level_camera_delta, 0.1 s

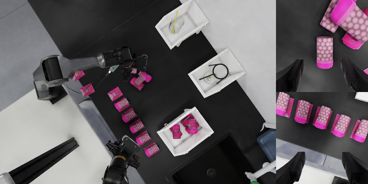R -56 786 -194, 10 98 19, 81 3 -59, 60. L -46 877 194, 5 100 2, -15 3 -99, 61. Camera 935, 0 100 7, 100 0 0

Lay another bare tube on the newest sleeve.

R500500500500500500499 L500516497499501503493
